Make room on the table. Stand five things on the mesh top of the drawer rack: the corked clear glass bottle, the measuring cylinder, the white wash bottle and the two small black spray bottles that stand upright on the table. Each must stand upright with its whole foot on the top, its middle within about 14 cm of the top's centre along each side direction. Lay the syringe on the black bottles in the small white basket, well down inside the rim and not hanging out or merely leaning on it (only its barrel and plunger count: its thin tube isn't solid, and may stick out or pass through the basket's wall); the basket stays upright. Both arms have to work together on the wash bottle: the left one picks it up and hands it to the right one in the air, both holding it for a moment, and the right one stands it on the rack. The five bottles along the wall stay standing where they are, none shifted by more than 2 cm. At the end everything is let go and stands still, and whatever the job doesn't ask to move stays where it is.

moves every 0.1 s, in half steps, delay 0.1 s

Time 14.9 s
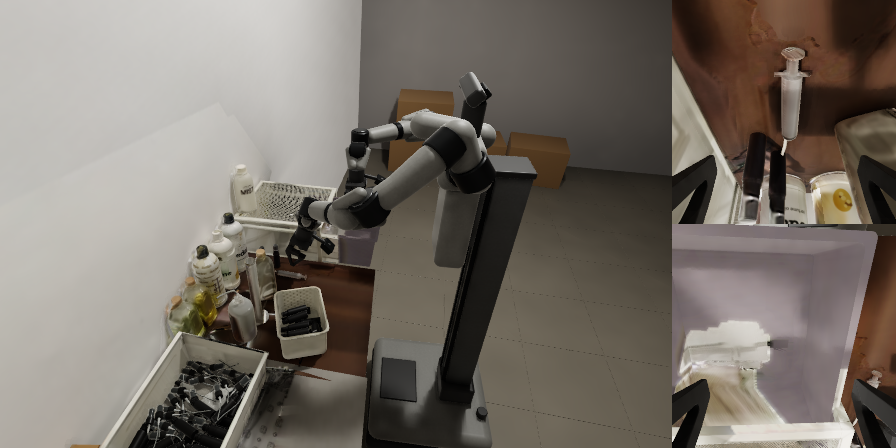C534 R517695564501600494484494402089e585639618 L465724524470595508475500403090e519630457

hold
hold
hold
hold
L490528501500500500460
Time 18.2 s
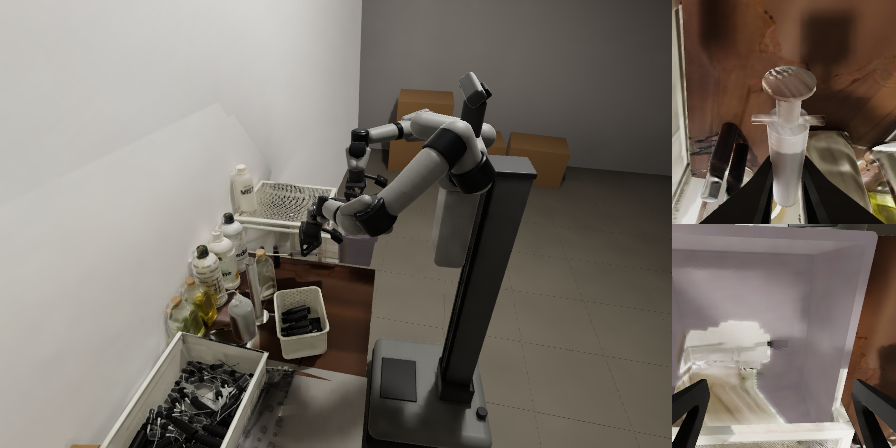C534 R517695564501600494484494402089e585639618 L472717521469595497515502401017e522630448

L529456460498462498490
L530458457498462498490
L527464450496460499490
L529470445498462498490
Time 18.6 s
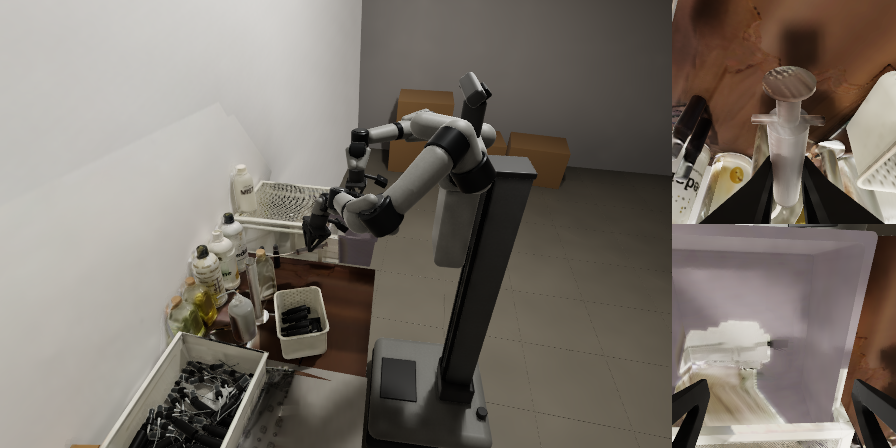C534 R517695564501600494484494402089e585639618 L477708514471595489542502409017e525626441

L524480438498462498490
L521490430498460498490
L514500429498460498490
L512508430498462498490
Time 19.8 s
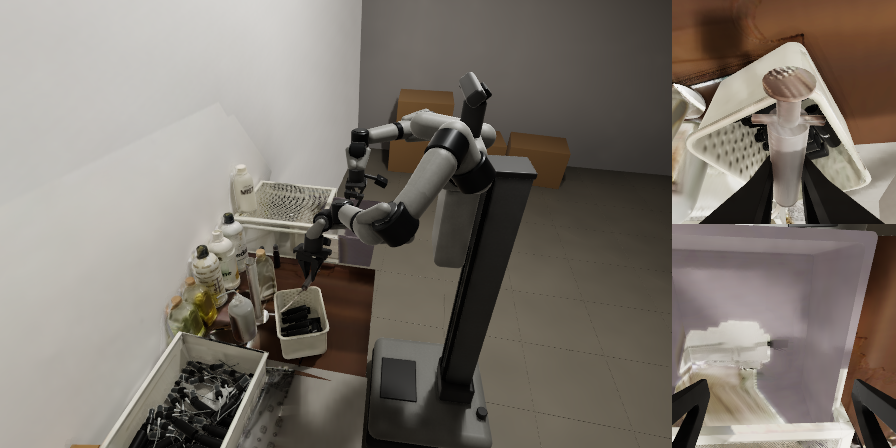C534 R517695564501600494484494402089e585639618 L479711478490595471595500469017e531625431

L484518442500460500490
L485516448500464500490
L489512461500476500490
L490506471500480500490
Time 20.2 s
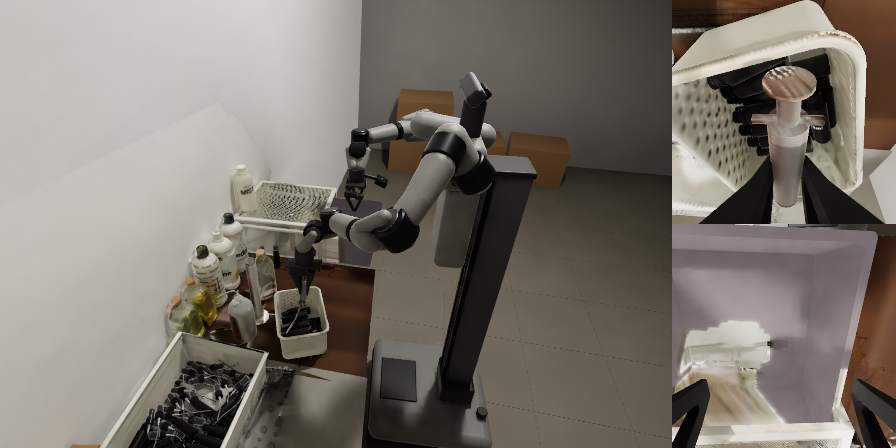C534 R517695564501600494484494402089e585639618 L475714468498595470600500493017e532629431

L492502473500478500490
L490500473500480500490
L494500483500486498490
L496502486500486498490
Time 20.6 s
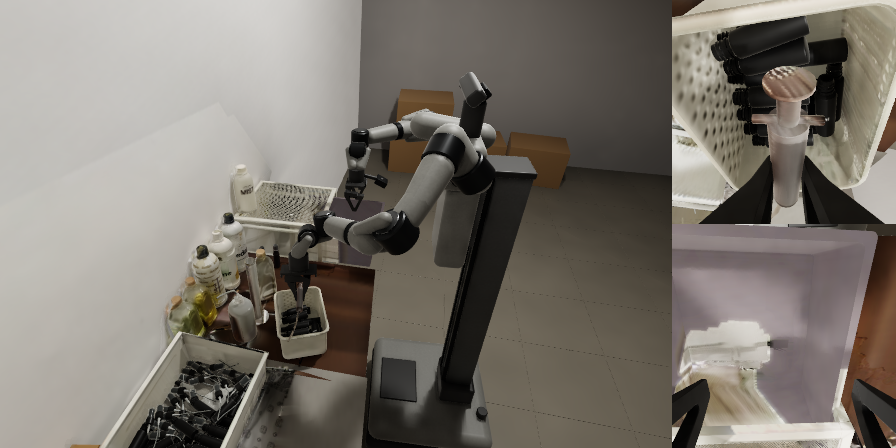C534 R517695564501600494484494402089e585639618 L472715463501595469600501505017e532630431

L501500492500490498490
L501498496502492500490
L501498494502490498490
L499498490500488500490e493490507
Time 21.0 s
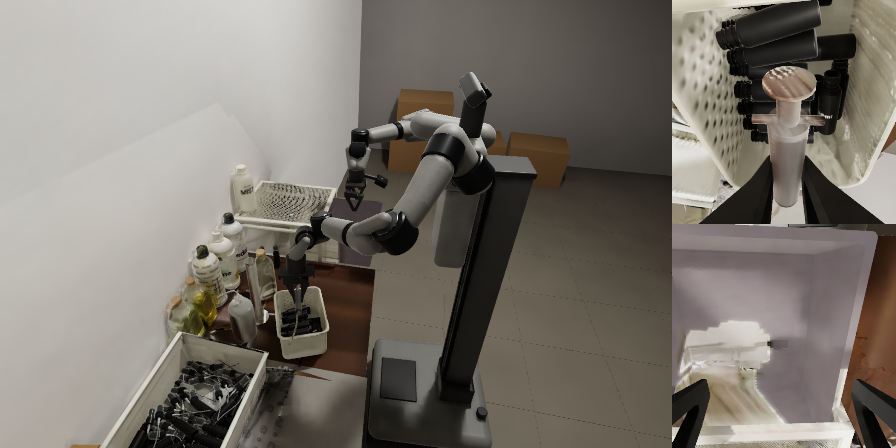C534 R517695564501600494484494402089e585639618 L472715461502595470599501511017e531630431

L498498488500486498490e493490509
L493494491498488500490
L495494497500492500490
L496494501
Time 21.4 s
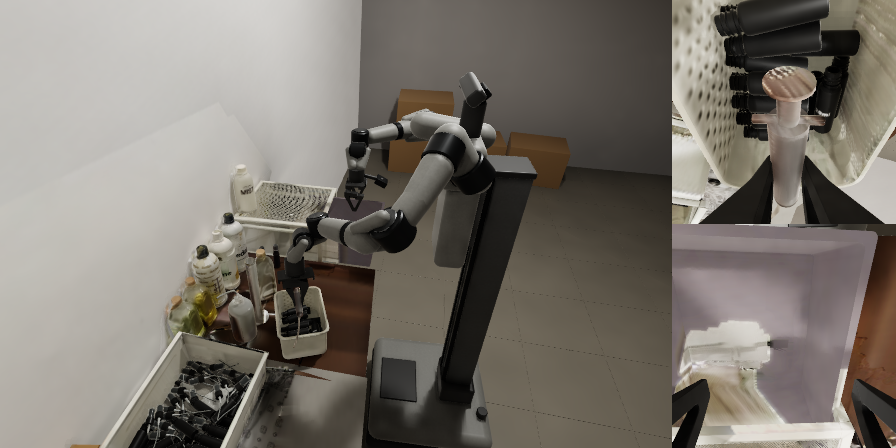C534 R517695564501600494484494402089e585639618 L472715459506595470598500518017e530630432

hold
hold
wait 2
L502528498
L501558496
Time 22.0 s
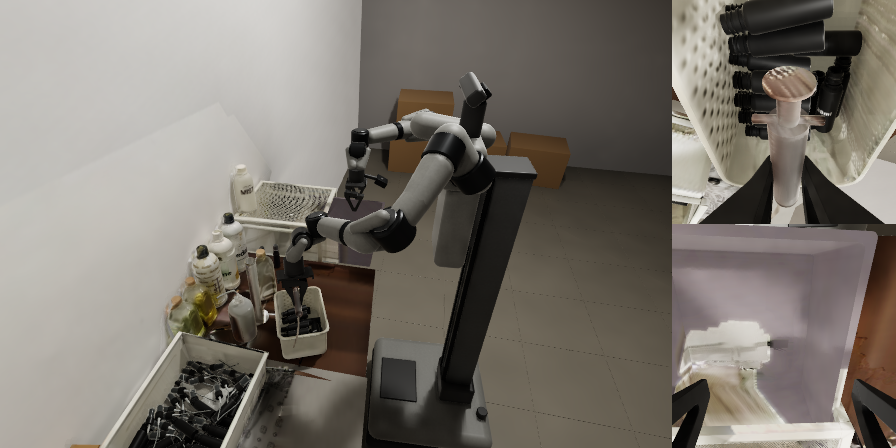C534 R517695564501600494484494402089e585639618 L471715459506595470598500520017e530630433

L506564497
L508562501
L498558502500506502490
L494546501
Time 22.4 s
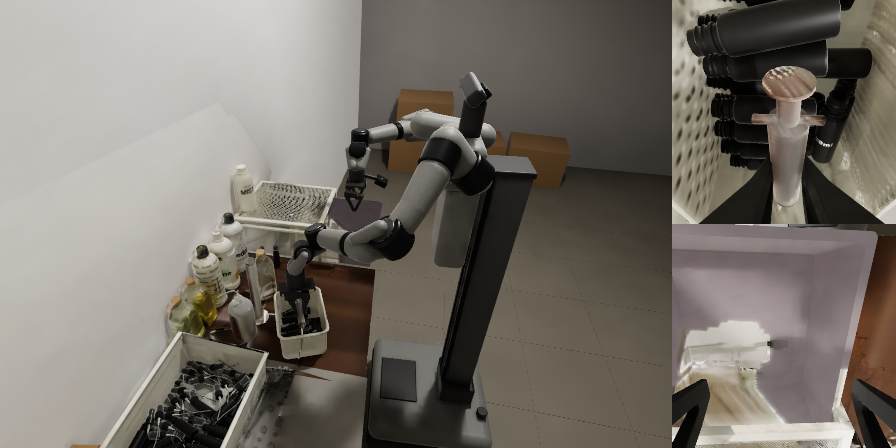C534 R517695564501600494484494402089e585639618 L472727458508595471598498521017e530637434

L498536502
L498520502500502500516
L496506503500502502516
L496500501498502502514
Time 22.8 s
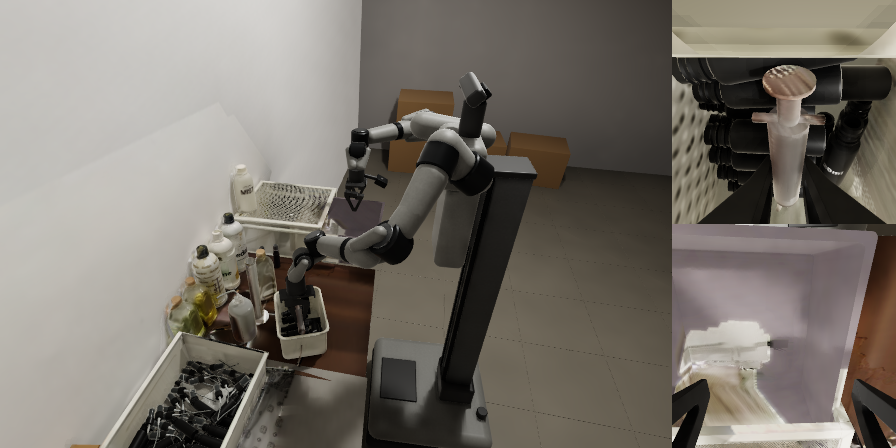C534 R517695564501600494484494402089e585639618 L472732458508595471598498521018e531641436

L494500501
hold
hold
hold
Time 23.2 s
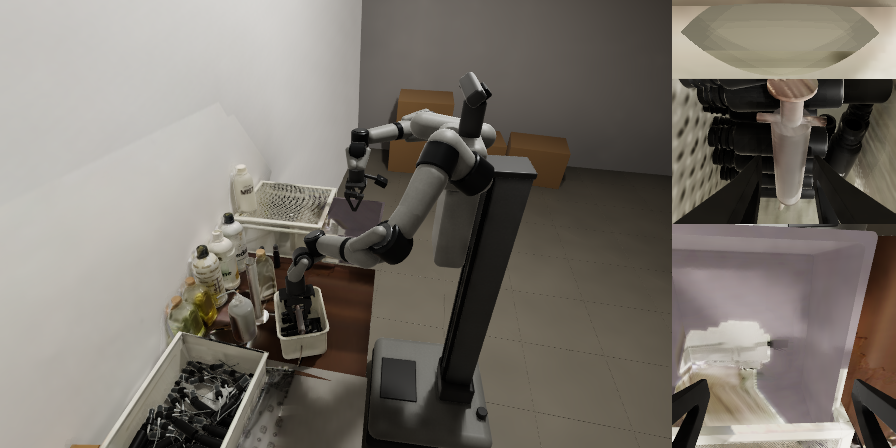C534 R517695564501600494484494402089e585639618 L472732459507595471598499520032e530641436

L498488500
L499474504
L499452510500508500511
L501436510498516502511
L505418503496518503517
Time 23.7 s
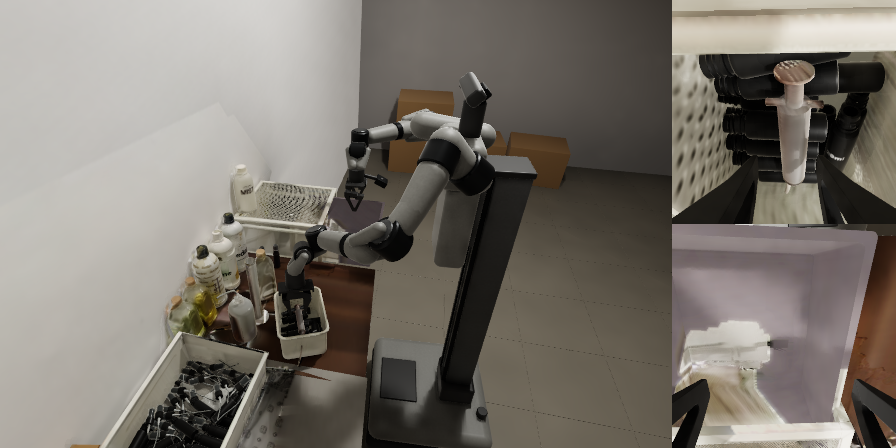C534 R517695564501600494484494402089e585639618 L471726460503595470599501515039e530637435

L508406499496518501512
L509398491496516503518
L510398484496518503512
L516416482496518501506
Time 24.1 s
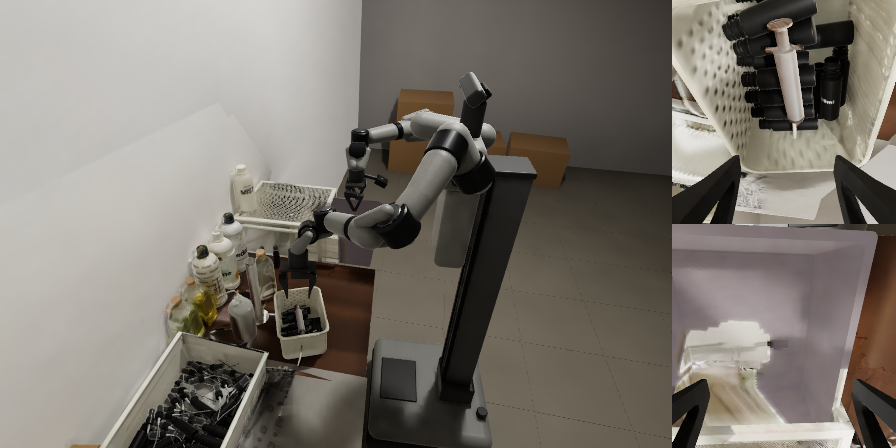C534 R517695564501600494484494402089e585639618 L472708461497595468600504502062e532623429

L514430482496516501500
L514452486496514501500
L512468488498510500500
L511486492
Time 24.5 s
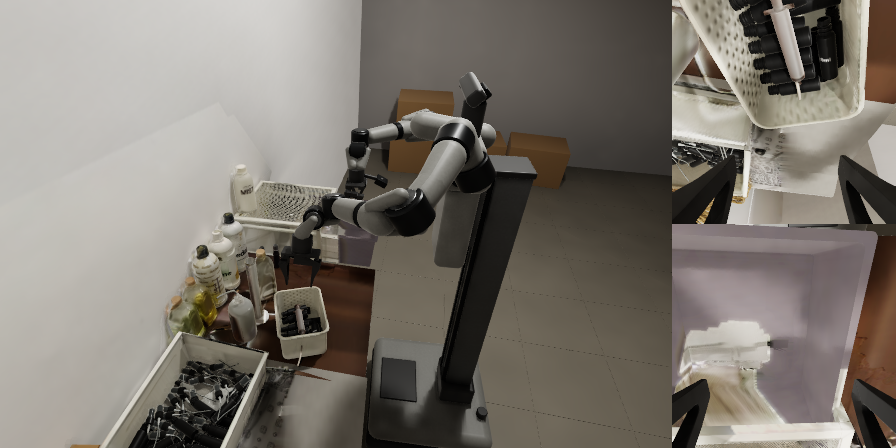C534 R517695564501600494484494402089e585639618 L474695458491594466599506491064e537613425

L508498497
L508502501
L506502503
L506502503
L506502503
L505502503
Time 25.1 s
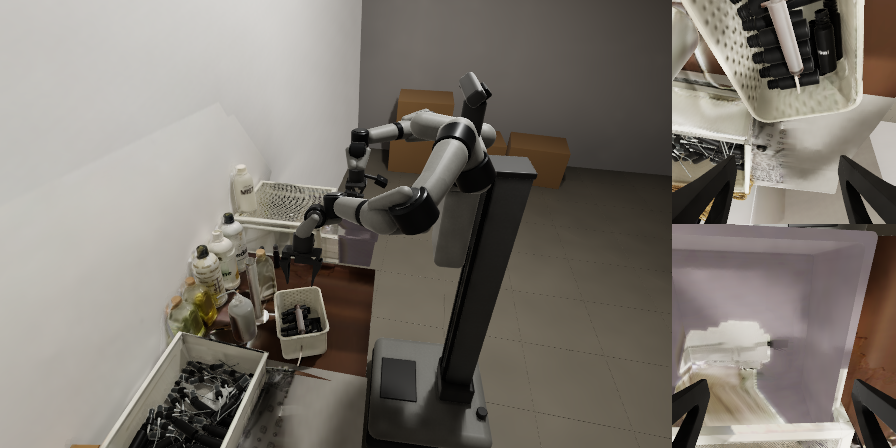C534 R517695564501600494484494402089e585639618 L474694457491594466599506490064e538611424

hold
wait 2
R498500498e498500500
R489500491496506501500e494504497
R475500483492512499500e487506496
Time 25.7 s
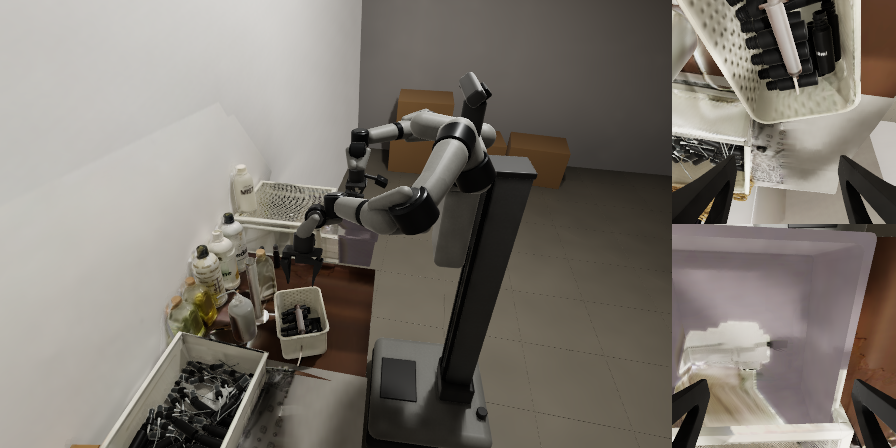C534 R517695564501600493483494402089e584640617 L474694457491594466599506490064e538611424

R460502473488518500500e477510491
R447500465486522502500e468510488
R437498454484524502500e460510485
R431498443484524502500e451508481
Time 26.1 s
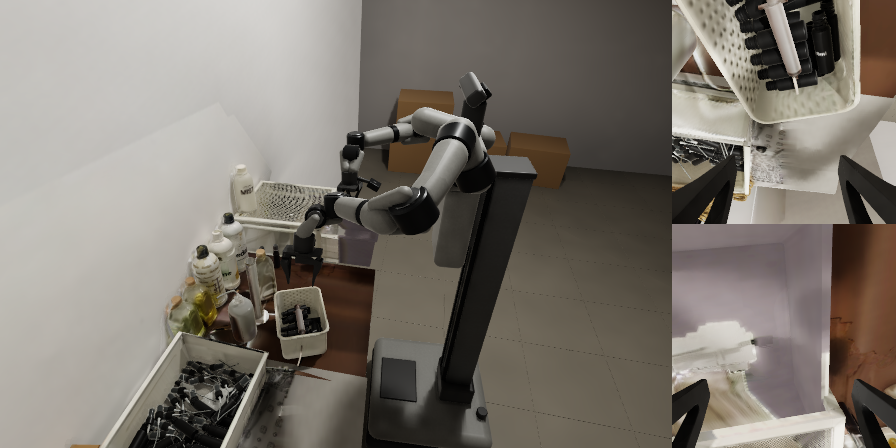C534 R510697558501599485470486406089e579641615 L475694457491594466599506490064e538611424

R428500433486524502500e442504476
R427502425488522502500e435498471
R428504421492520503500e429490466
R430508417499518506500e424482460
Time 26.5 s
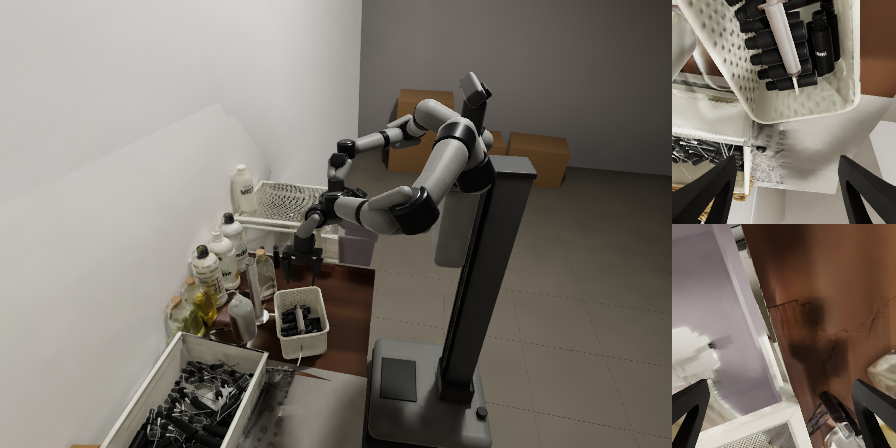C534 R497699545499597476454479414089e568641610 L475694457491594466599506490064e538611424

R434512418505514509500e421472455
R439516426512510514500e422464450
R441516440519506520500e426456446
R441518454526502525500e429448441
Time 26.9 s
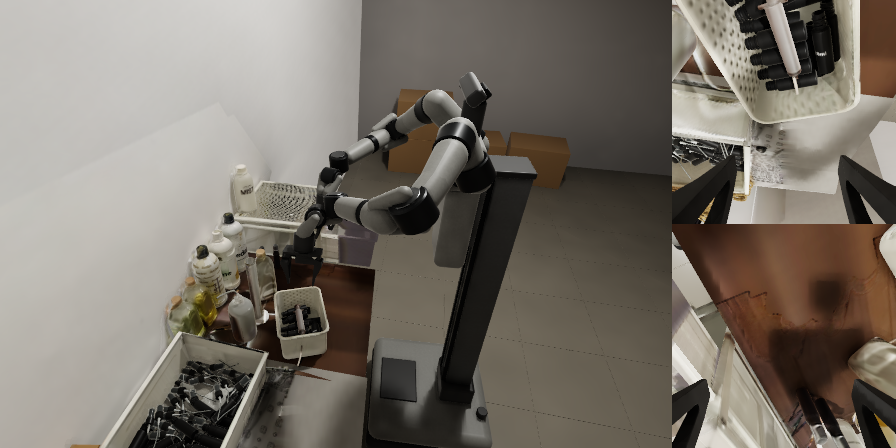C534 R486705530492598483446481418089e554636601 L475694457491594466599506490064e538611424

R439514470530500530500e435442438
R436504487533498534500e445440439
R430494504534496540500e453438438
R425482514532492542500e461438441
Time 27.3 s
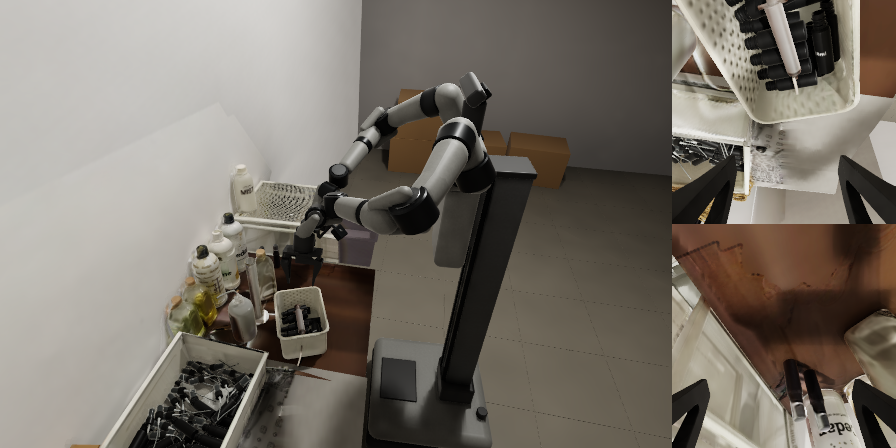C534 R476710526473596505448490415089e542625590 L475694457491594466599506490064e538611424

R424470521532490542500e470442444
R424458523530488542500e477448449
R432454518526488539500e483454454
R443456514521488531500e489464461
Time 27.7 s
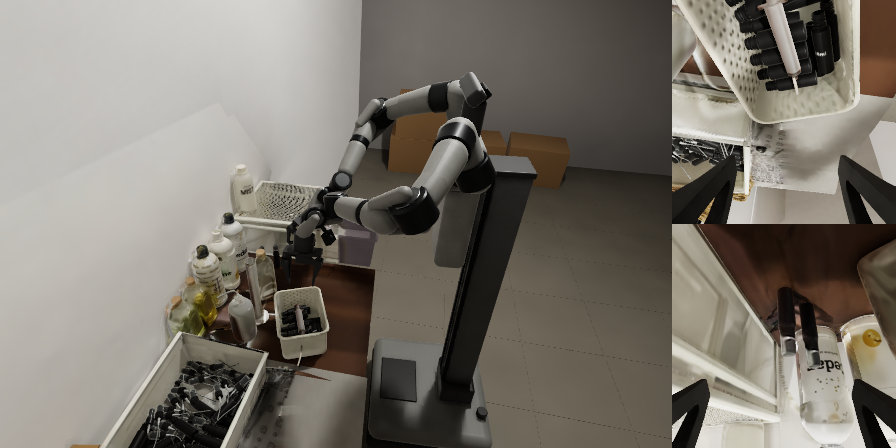C534 R463706532447582523456497410089e536615580 L475694457491594466599506490064e538611424

R455460508515490524500e492474471
R472474502510494515500e496484482
R488488498505498507500e497494490
R496496499
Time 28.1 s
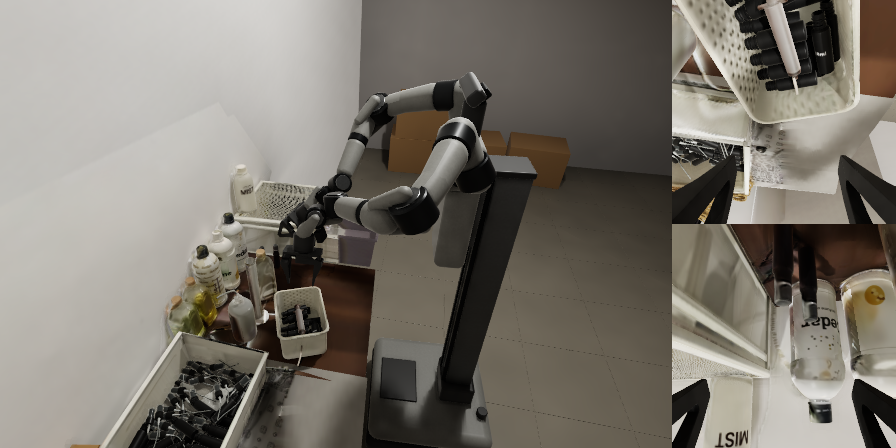C534 R456700534436571527460499408089e535610575 L475694457491594466599506490064e538611424

hold
hold
R496498503
hold
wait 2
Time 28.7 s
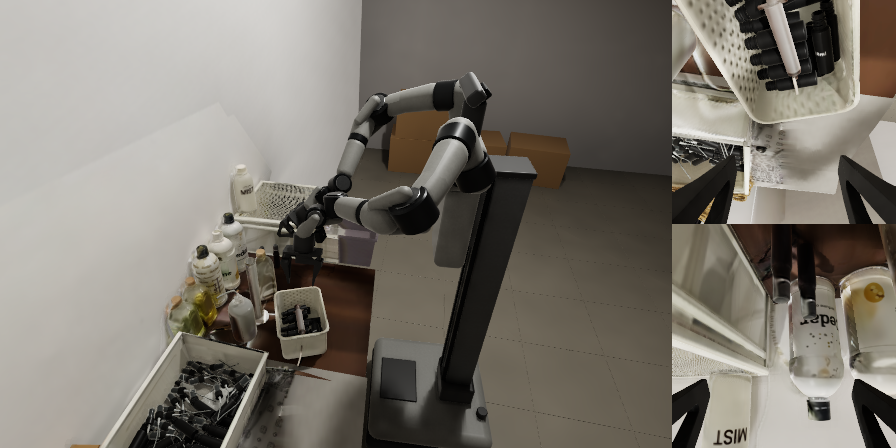C534 R455700534435571528460500408089e535610574 L475694457491594466599506490064e538611424

hold
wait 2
R498512500500500500460
R496524503500500500460
R496532503498500498471
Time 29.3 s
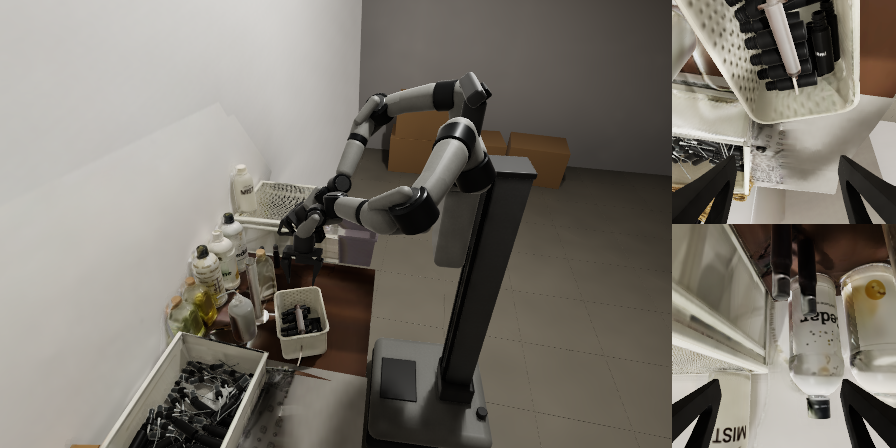C534 R454700534434570528460500408064e534611574 L475694457491594466599506490064e538611424

R498536498498498498492
R496532499
R497534496
R500532498
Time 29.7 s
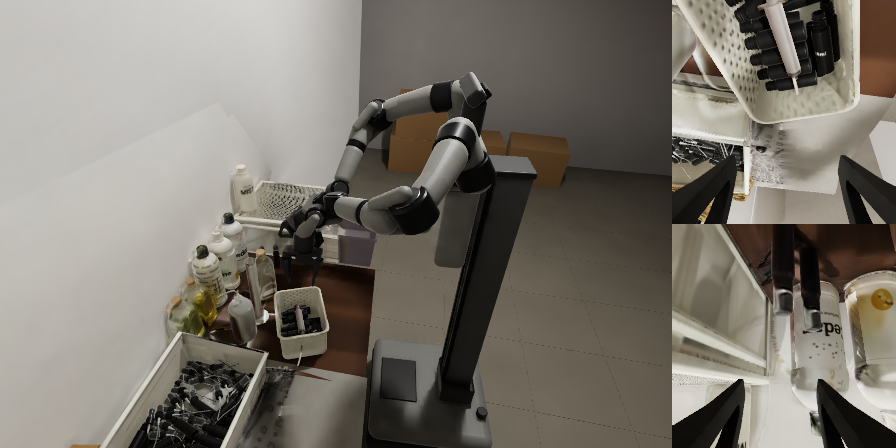C534 R452706535434570528460500408044e533615573 L475694457491594466599506490064e538611424

R498532498
R496532499
R496532499
R495532497
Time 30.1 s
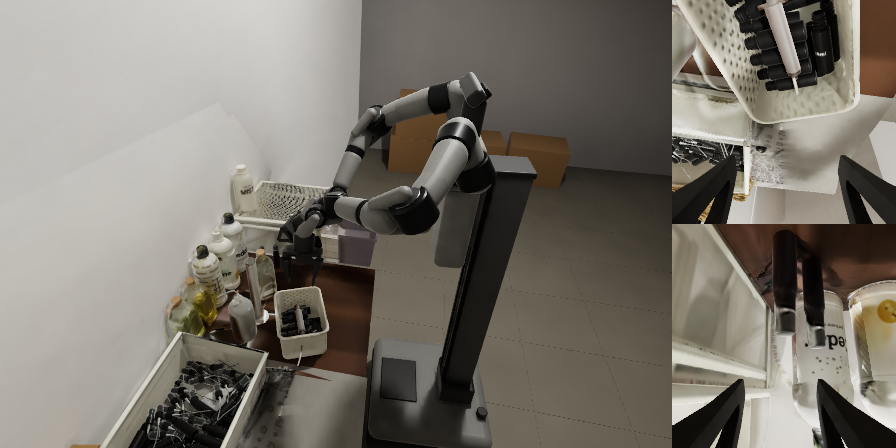C534 R451711536434569529460500408044e533619571 L475694457491594466599506490064e538611424

R494532497
R494534497
R494530497
R494528497
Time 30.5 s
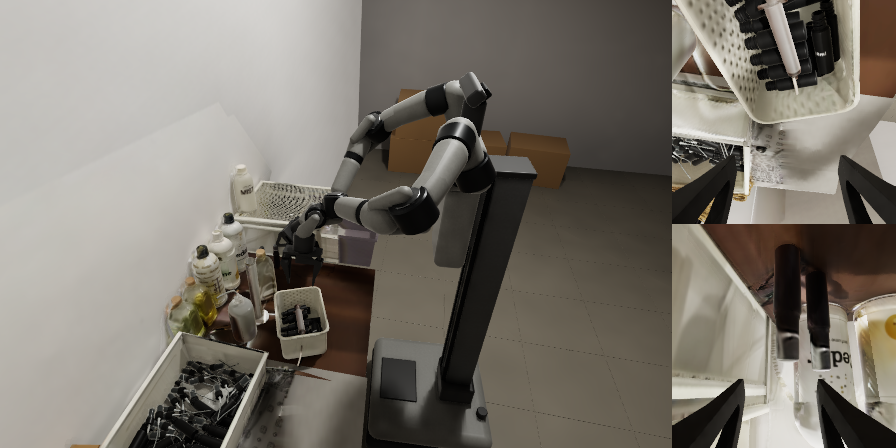C534 R449717538434570529460500408044e532624569 L475694457491594466599506490064e538611424

R490528497
R490528497
R490530497
R494526497
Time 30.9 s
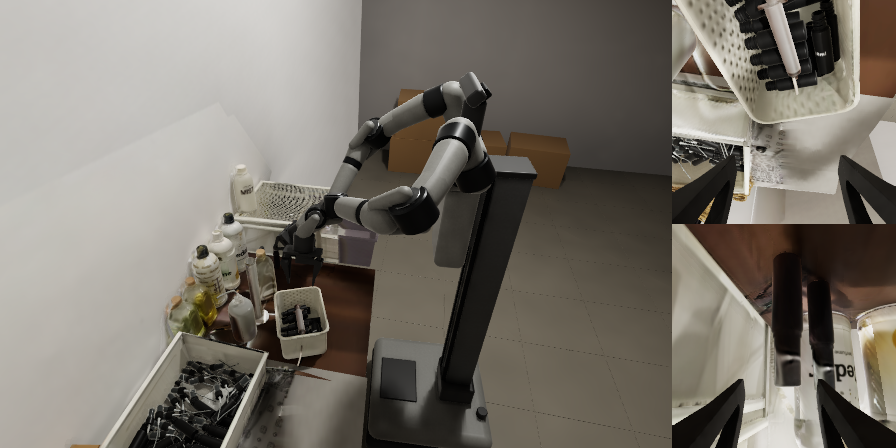C534 R446722539434569529460500408044e532628567 L475694457491594466599506490064e538611424

R492524497
R488524498
R492518497
R501512494497498496460
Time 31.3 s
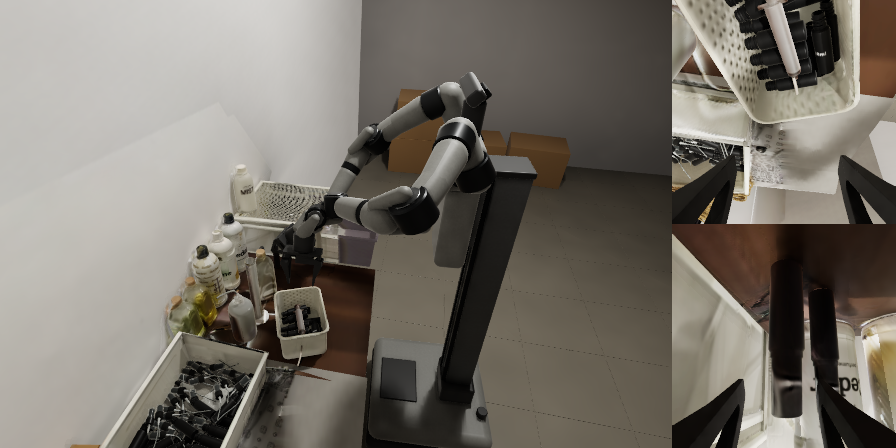C534 R444726540434569529460500408044e532632564 L475694457491594466599506490064e538611424

R503506492498498498460
R501502494498500498470
R501502496498500498482
R502502498498500498482
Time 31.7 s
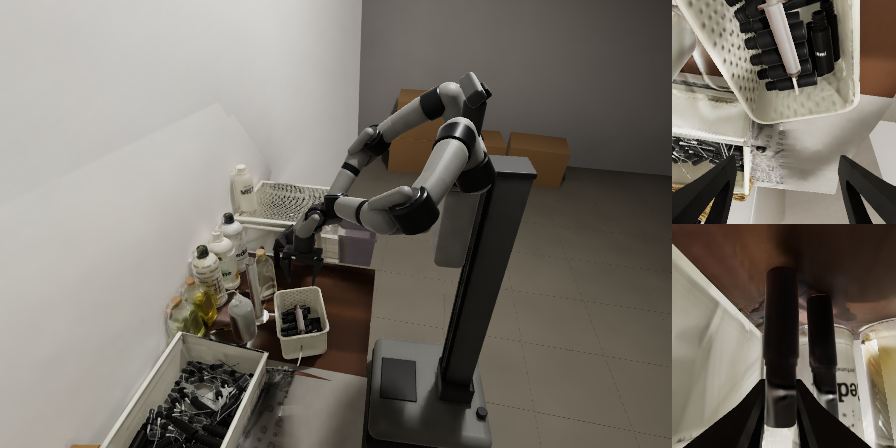C534 R444727539434570528461500408018e532633564 L475694457491594466599506490064e538611424

R502504498498500500482
R505488495
R509472495
R507442493500496500490
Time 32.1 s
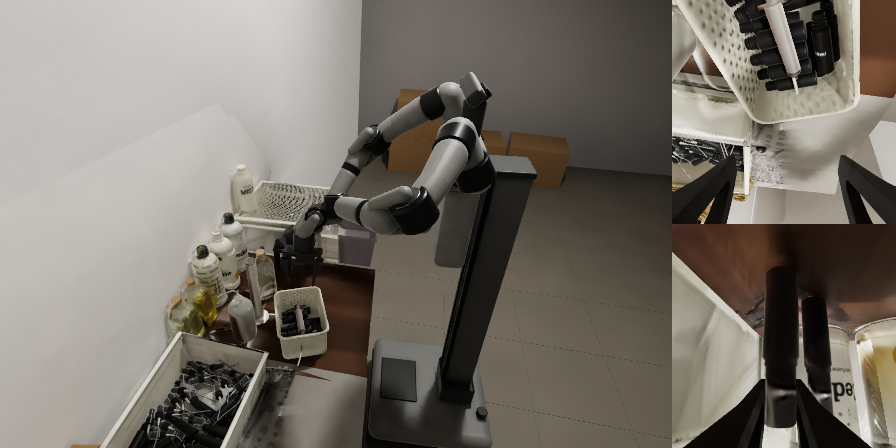C534 R445726537434571526462499408018e532631565 L475694457491594466599506490064e538611424

R503422504502492500490
R496398513504492501490
R492386515504492501490
R484378518502492502490
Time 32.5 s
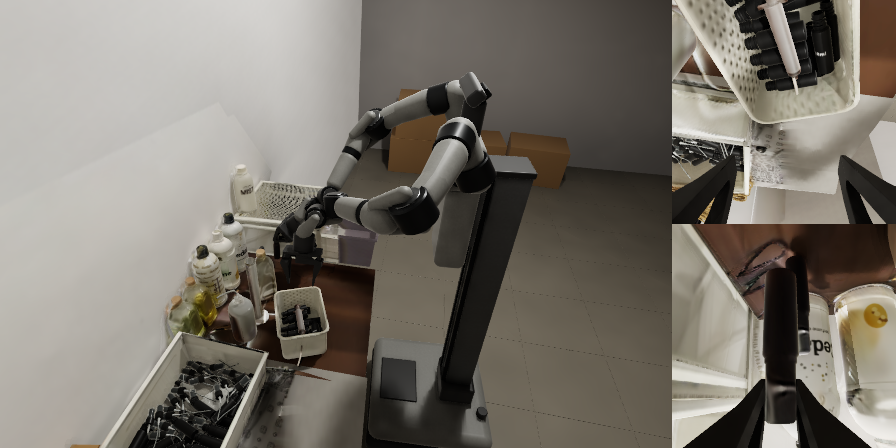C534 R446710535433571521468498405018e532619570 L475694457491594466599506490064e538611424

R479378523502492502490
R475392522502492502490
R476412515500490502490
R485440510500492500490
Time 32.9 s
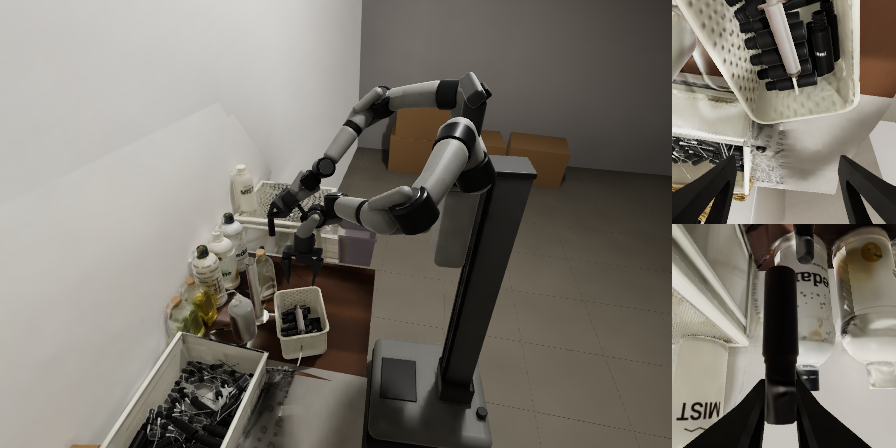C534 R441688538431570518474500403018e536604574 L475694457491594466599506490064e538611424

R491460509500494500490
R497480505
R498490502
hold
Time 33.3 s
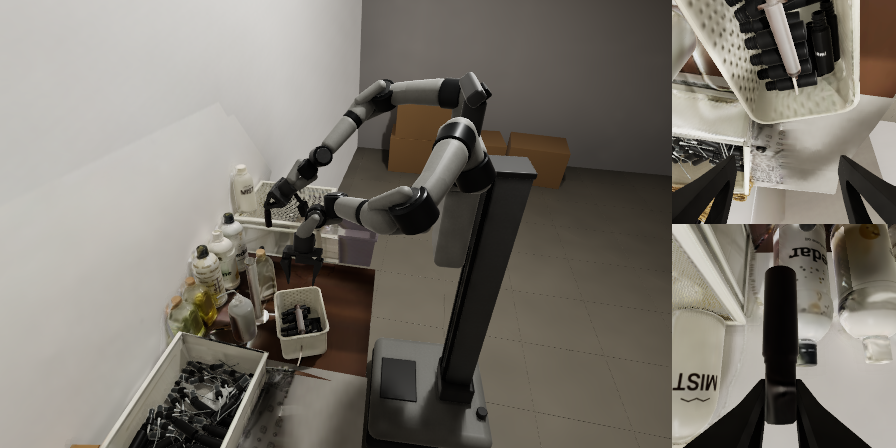C534 R440682540431570516478500402018e537599575 L475694457491594466599506490064e538611424

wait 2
R496498515e503500506
R480498557498500502490e506504515
R464502620499500506490e512508531
R460506687501504508490e520514544
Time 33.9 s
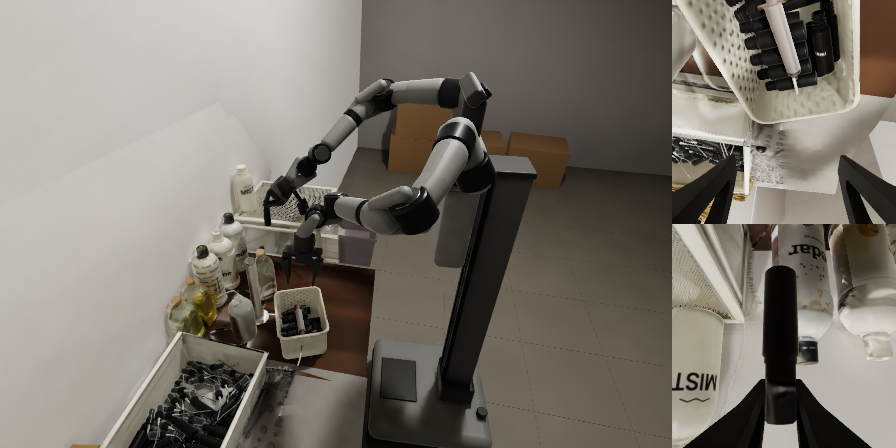C534 R438681544430570512481497402018e538600577 L475694457491594466599506490064e538611424

R477514727503504504490e526516553
R506518742e530518552
R531516738504504497490e531516550
R550514711505506493490e528512543
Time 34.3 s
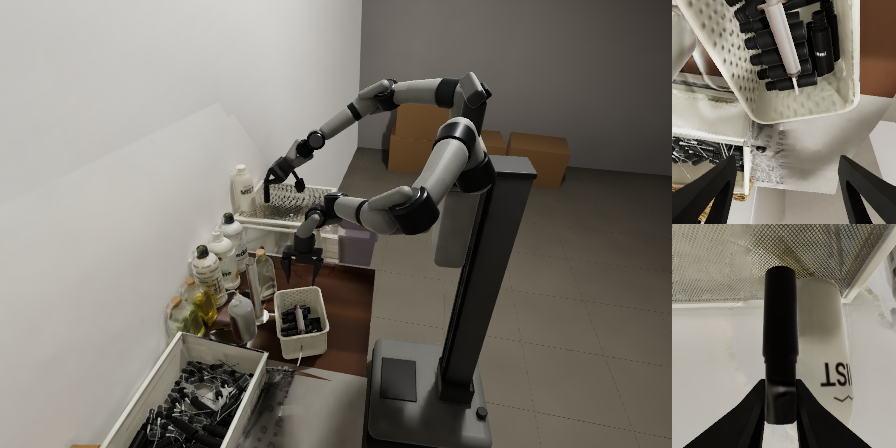C534 R433682581427568512481497402018e542602586 L475694457491594466599506490064e538611424

R554514666503506492490e523510531
R538512602501502494490e515508520
R517506538e505504507
R502504502
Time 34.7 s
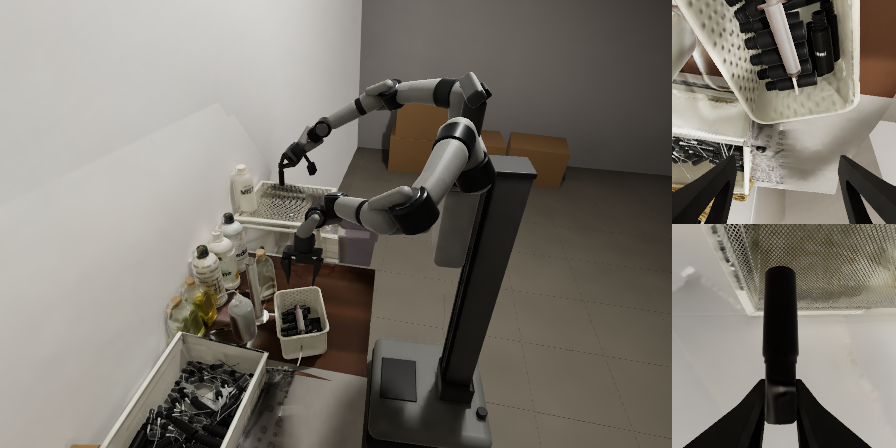C534 R443684618431570516477500403018e547604593 L475694457491594466599506490064e538611424

R497502494
R499502496
hold
hold
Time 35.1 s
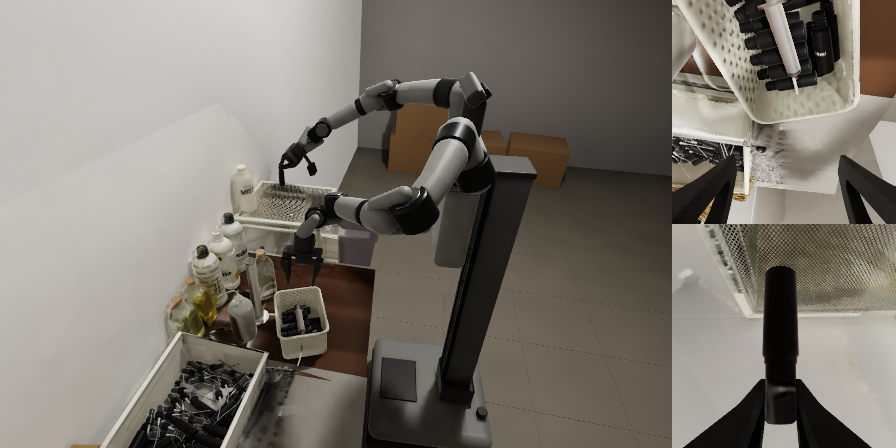C534 R443684617431571515478499403018e547604593 L475694457491594466599506490064e538611424

R500504502
R500508500
R500512498
R498512500
R498512500
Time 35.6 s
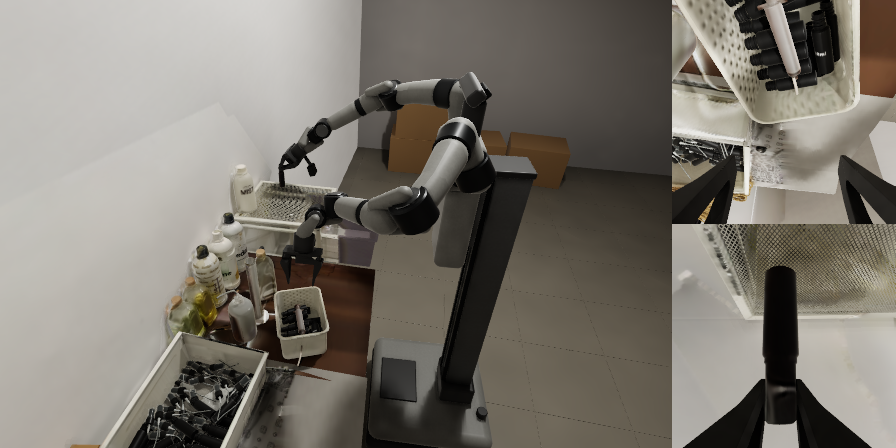C534 R443685617431571515478499403018e547605593 L475694457491594466599506490064e538611424

R498512500502500502490
R498512500
R500512500
R500514500
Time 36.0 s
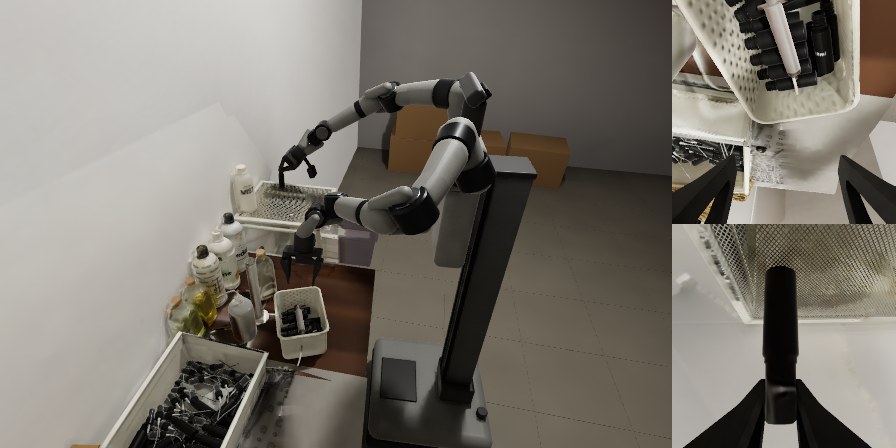C534 R443687617430570515478499403018e546606592 L475694457491594466599506490064e538611424

R498510502
R498508502
R502508502
R502508502
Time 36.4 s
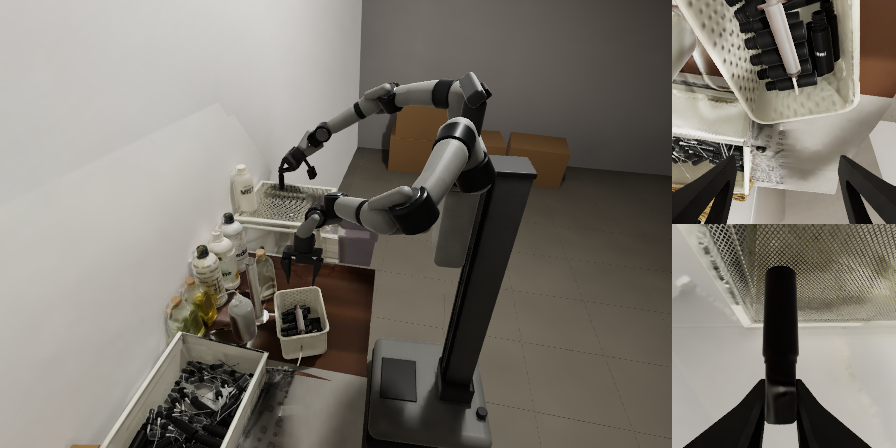C534 R442688617430570516478500403018e546607592 L475694457491594466599506490064e538611424

R500500500
R500500500
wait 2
R502504500500500500534
R502504502500500500534
R500502502500500500528
R500500500500500500508
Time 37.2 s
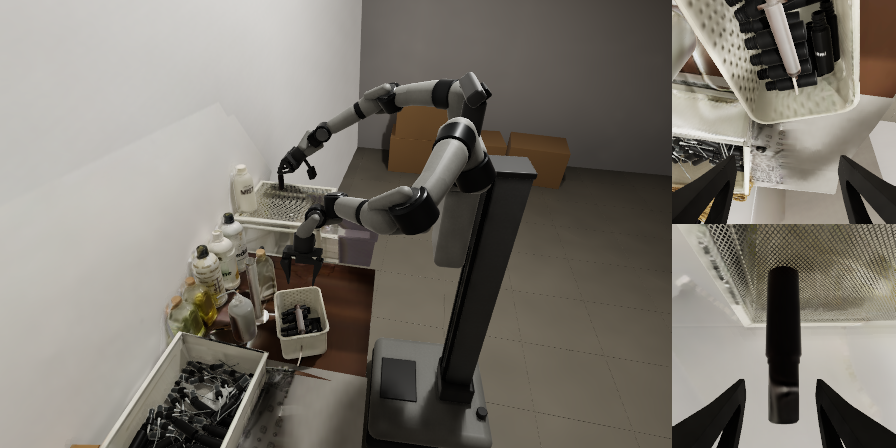C534 R442688617430570516478500403043e546607592 L475694457491594466599506490064e538611424

hold
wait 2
R508492499
R516484498
R526470498
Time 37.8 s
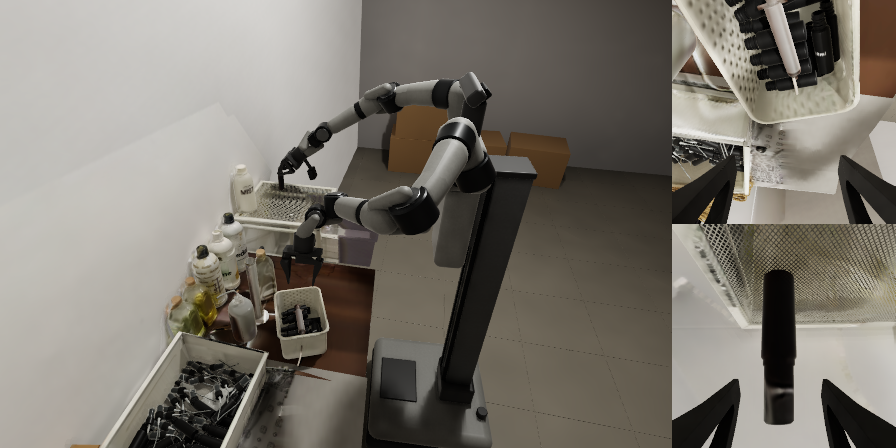C534 R443688616430570515478499402050e546606593 L475694457491594466599506490064e538611424

R531458502
R542448500
R550440499
R543430476502500502500
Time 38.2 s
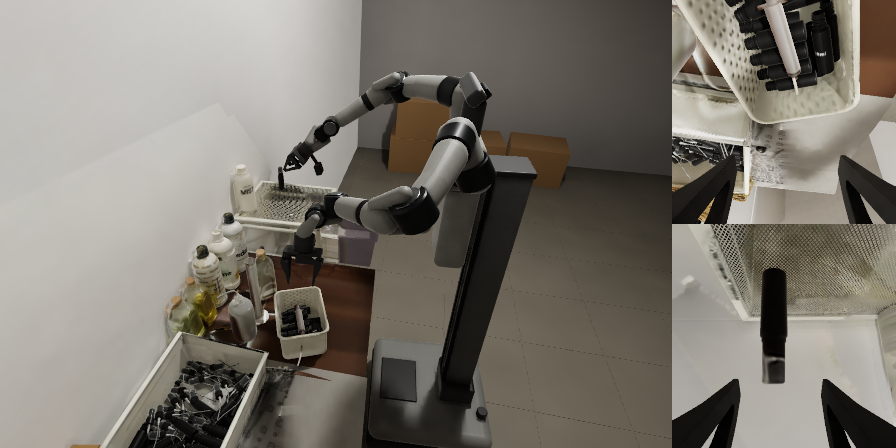C534 R451681613431571514479499402050e555597596 L475694457491594466599506490064e538611424

R530424453
R516422425500496502500
R510426412
R510432412500496500500
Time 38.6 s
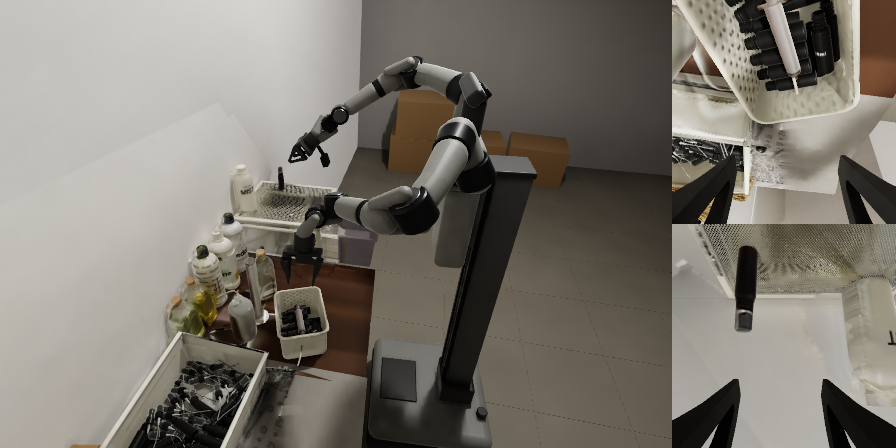C534 R456666601430570513481499402050e564586597 L475694457491594466599506490064e538611424

R510436412500496500500
R508444424502496498500
R505452435502494498500
R502466453500496500495
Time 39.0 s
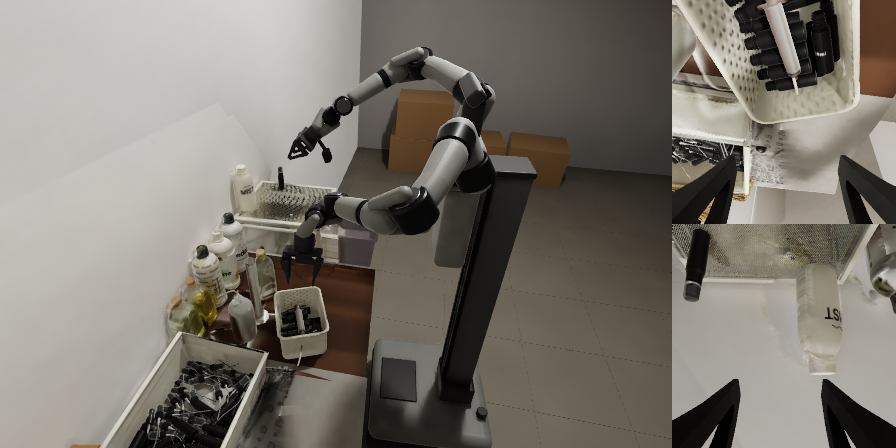C534 R458655585430570511484500401050e568579594 L475694457491594466599506490064e538611424

R503478461500498500495
R504492483
R503500492
hold
